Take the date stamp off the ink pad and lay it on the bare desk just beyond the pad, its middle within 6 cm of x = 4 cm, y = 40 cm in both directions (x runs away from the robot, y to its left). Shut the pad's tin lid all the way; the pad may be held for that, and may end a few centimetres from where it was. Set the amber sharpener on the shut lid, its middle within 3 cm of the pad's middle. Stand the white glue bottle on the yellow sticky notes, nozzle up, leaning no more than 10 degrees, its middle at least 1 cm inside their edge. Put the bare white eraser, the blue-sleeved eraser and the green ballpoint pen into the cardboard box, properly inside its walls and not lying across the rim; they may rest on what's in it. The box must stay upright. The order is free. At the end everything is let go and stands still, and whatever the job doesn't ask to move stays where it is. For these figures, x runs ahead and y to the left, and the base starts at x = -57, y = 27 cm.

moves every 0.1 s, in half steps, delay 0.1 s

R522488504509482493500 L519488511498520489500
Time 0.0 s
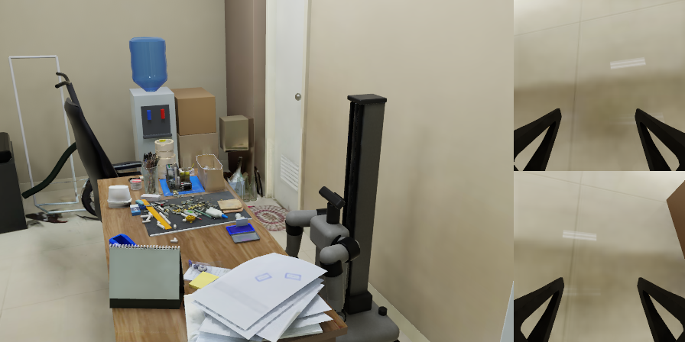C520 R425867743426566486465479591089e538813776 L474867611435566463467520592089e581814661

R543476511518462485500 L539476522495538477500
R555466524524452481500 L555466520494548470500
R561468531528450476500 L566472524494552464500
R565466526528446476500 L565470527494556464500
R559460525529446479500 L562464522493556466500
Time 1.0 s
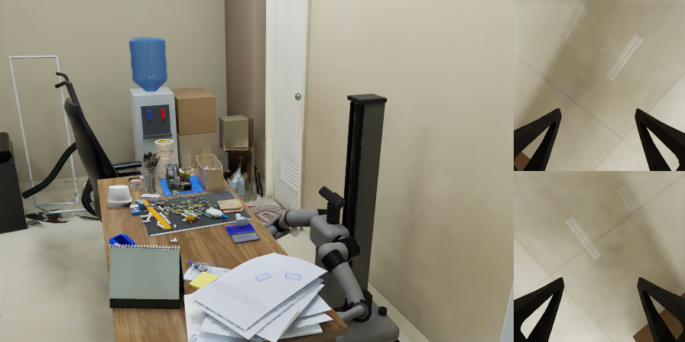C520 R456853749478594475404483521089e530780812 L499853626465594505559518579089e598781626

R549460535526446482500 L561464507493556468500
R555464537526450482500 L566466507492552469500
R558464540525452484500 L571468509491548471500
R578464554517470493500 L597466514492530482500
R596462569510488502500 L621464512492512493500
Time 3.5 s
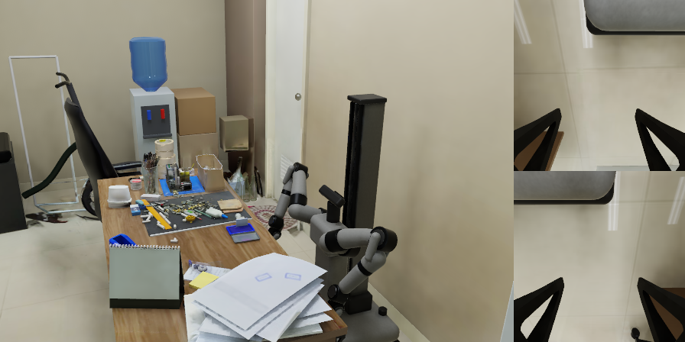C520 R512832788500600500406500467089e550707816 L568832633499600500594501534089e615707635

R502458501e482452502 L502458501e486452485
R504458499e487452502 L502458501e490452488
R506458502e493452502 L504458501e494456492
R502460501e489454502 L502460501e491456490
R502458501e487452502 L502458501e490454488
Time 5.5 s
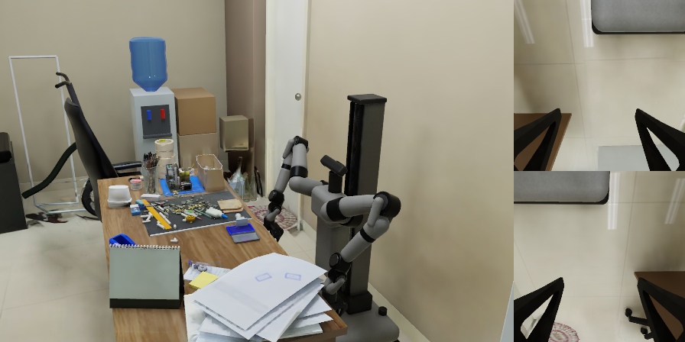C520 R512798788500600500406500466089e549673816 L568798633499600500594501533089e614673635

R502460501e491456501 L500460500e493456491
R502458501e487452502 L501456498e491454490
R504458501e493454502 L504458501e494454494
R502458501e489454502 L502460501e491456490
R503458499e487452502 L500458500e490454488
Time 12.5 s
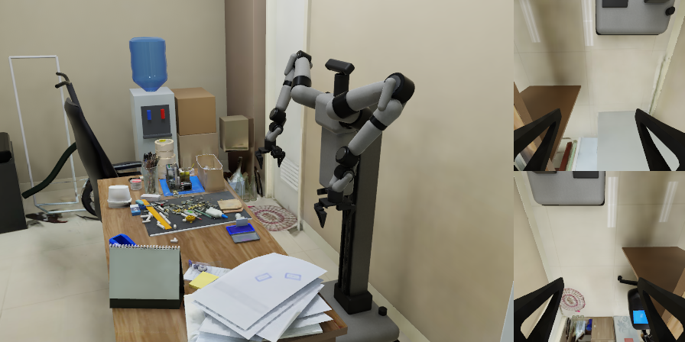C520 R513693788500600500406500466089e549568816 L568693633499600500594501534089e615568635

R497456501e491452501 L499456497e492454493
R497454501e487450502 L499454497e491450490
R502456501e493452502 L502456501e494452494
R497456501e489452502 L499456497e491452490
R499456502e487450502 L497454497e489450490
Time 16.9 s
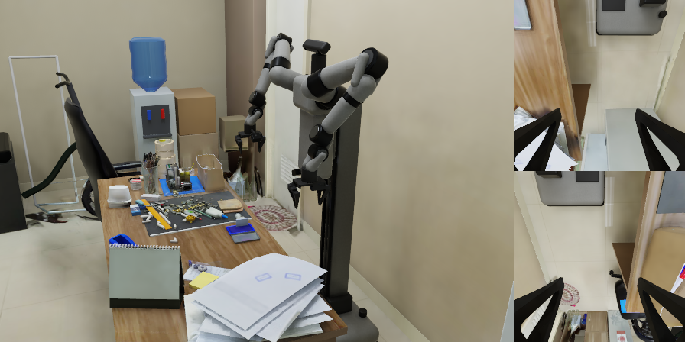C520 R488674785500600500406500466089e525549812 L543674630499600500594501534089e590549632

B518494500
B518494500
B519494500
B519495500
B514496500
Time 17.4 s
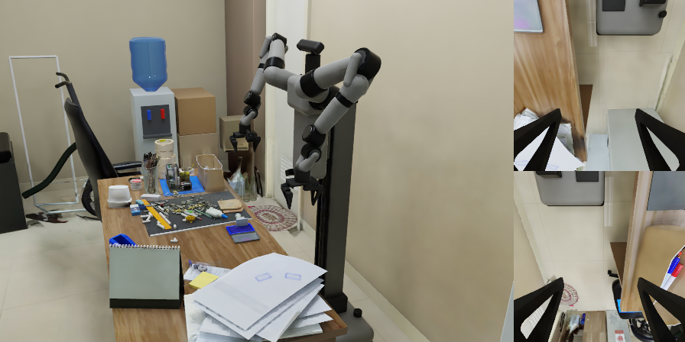C520 R482674784500600500406500466089e519549812 L537674629499600500594501534089e584549631

B509497500
hold
hold
hold
hold
L479504516500502500465
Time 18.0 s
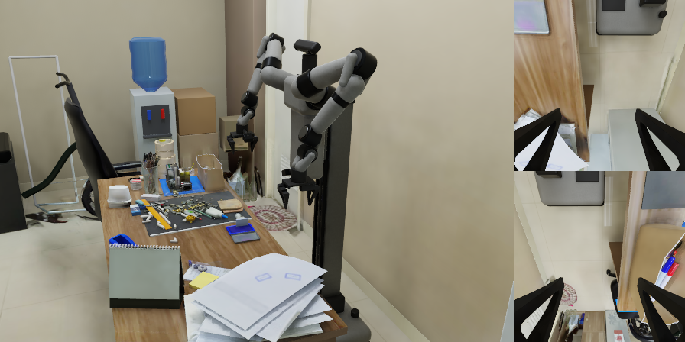C520 R479674784500600500406500466089e516549811 L535674629499600500594501534089e581550630

L459510532500502500465
L427518555502504501480
L410522567
L393526585503504503500
L390530594503506503500
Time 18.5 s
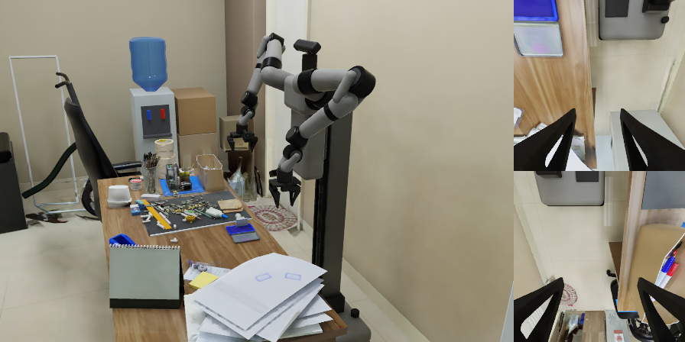C520 R479674784500600500406500466089e516549811 L518679641501600499594499533053e575569623

L384530597503506503500
L394534600504506499500
L392534599504506501500e377604511
L390530599504504501500e368582529
L400532577502504505500
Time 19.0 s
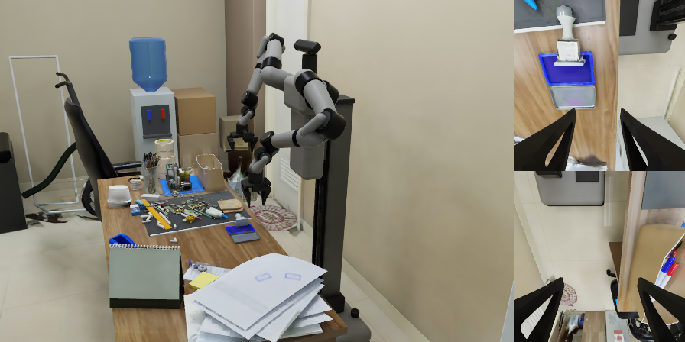C520 R479674784500600500406500466089e516549811 L495688661502600500596498529053e556597619

L421544561502504505500
L468554531
L494550517
L500526506
L497508501
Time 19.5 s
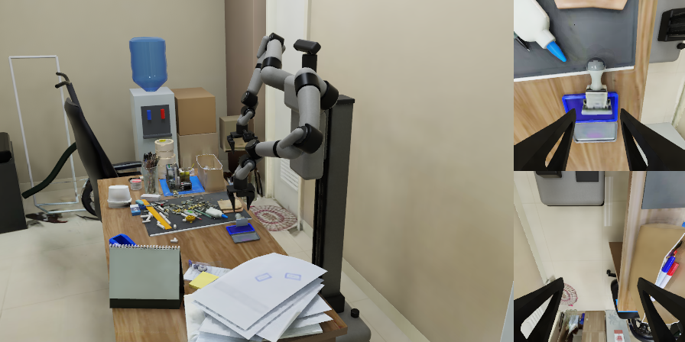C520 R479674784500600500406500467089e516549812 L483699670501600500596499527053e541610625

L497498503
hold
hold
hold
hold
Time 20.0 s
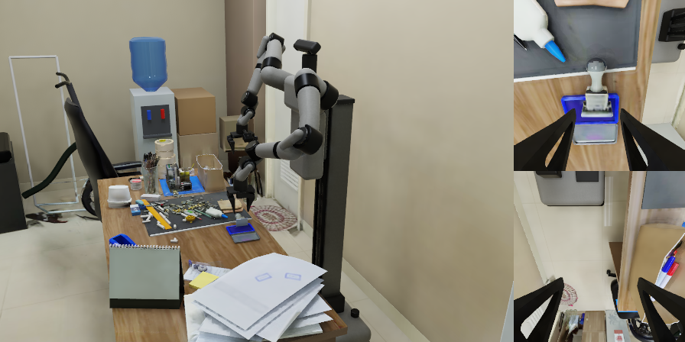C520 R479674784500600500406500467089e516549812 L482699671500600500596500527053e541611626

hold
L499512496
L498526493
L502534494
L505532498
L502516501
L501512498
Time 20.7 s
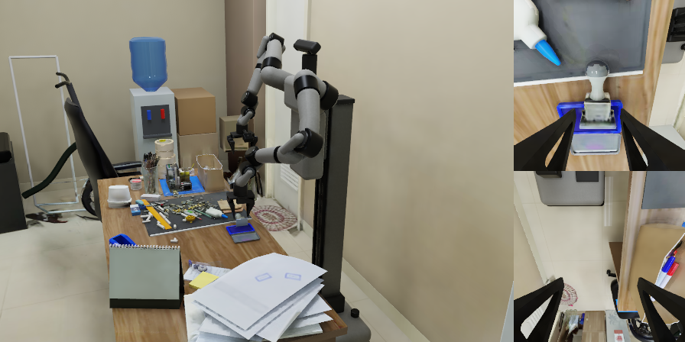C520 R479674784500600500406500467089e516549812 L482704670500600501596500527053e541614627

L498514499
L501518498
L502516501
L501510498
L500512500
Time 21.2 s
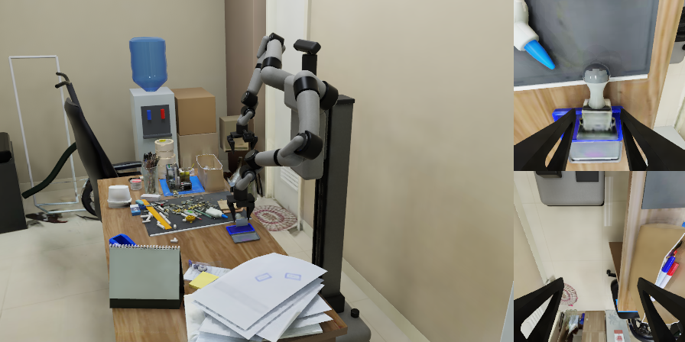C520 R479674784500600500406500467089e516549812 L482708670500600501596500527053e541616627

L498514499
L501512498
L501504498
hold
L499500497498498499460
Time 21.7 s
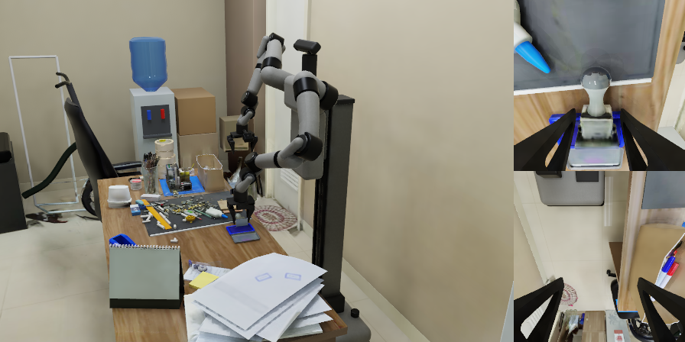C520 R479674784500600500406500467089e516549812 L482710670500600501596500527053e541617628

L499500497498498499460
L500500500500500500462
L503500497500500500470
L503498499500500500470
L503498499500500500470
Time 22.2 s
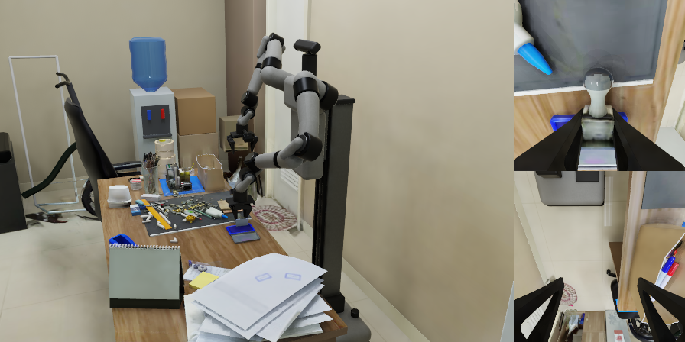C520 R479674784500600500406500467089e516549812 L482710670500600501596500527031e541617628

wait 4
L499474497
L499450497
L475450463502500501490
L453466430506500502490
L440484396506498502490
L439494391506498500490
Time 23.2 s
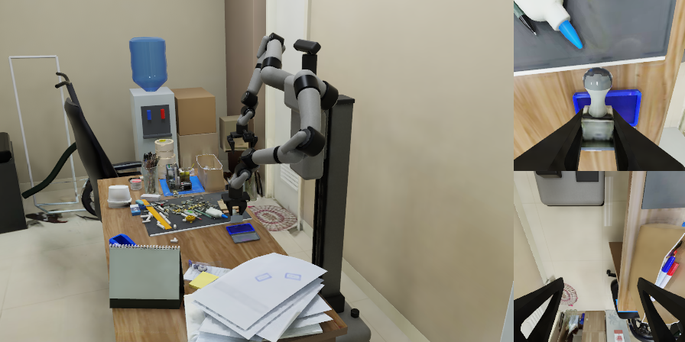C520 R479674784500600500406500467089e516549812 L475703661498600504596501527031e542611625

L441498398508498501490
L441496404508500501490
L455510429506500500490
L467524454506500500490
L479528493506502500490
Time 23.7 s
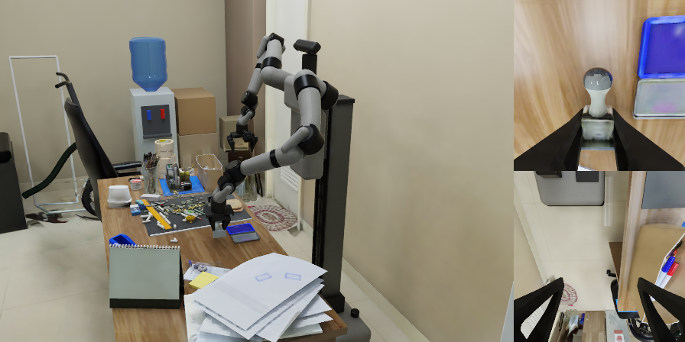C520 R479674784500600500406500467089e516549812 L462705635496600508596502529031e541610623

L495532509
L498524512
L495516509
L490502503
L492496506
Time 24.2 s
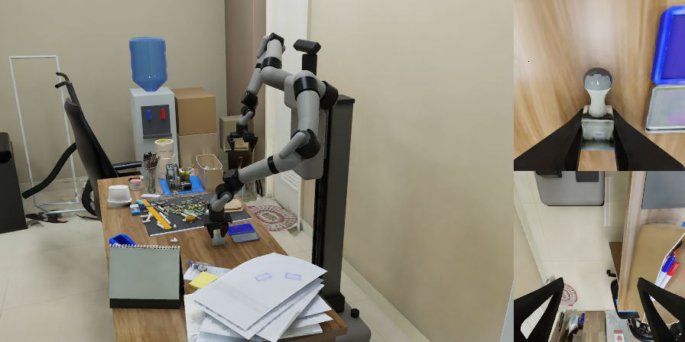C520 R479674784500600500406500467089e516549812 L461712635498599510596499528031e539614626

L492494506501502503524
L494496504501502503524
L494496504499500502521
L496496505
L497496503
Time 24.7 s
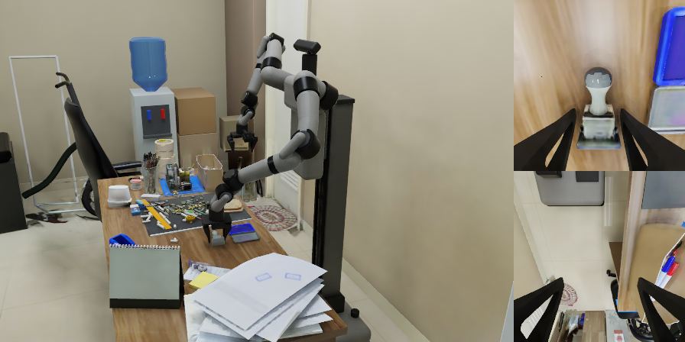C520 R479674784500600500406500467089e516549812 L461712635497599510596500528053e539614626

L497496503
hold
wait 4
L500472500
L500444500
L515436499516500504481
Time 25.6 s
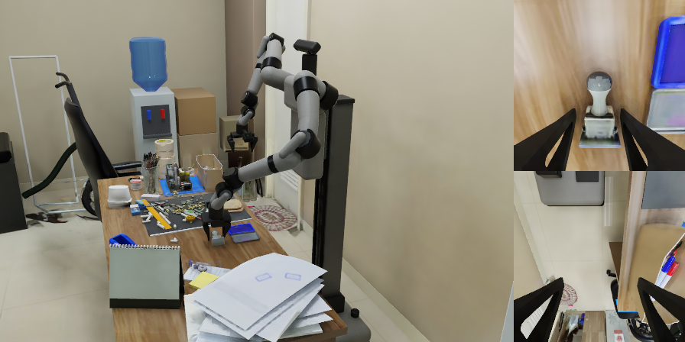C520 R479674784500600500406500467089e516549812 L460707637496599510596501527053e542612624

L530442494530498506481
L544470490545496512491
L552494497557496514500
L563512501562496511500
L561516501561496513500
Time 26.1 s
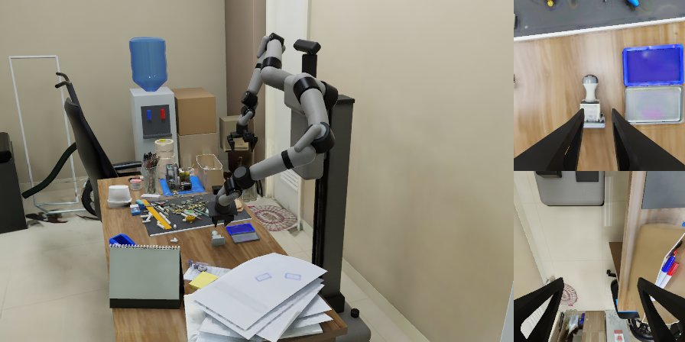C520 R479674784500600500406500467089e516549812 L467698638483585550596503528033e551609620

L552524502553496513500
L549534507548496509500
L529540513528498504500
L514544514511500500500
L502522511
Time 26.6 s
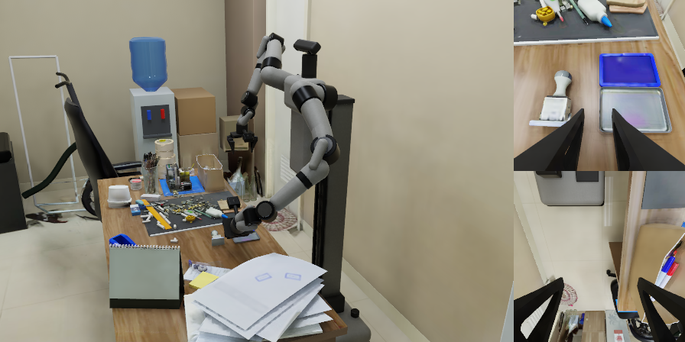C520 R479674784500600500406500466089e516549811 L476705637476565572595500532033e556619622

hold
L501496498
L501496496
hold
hold
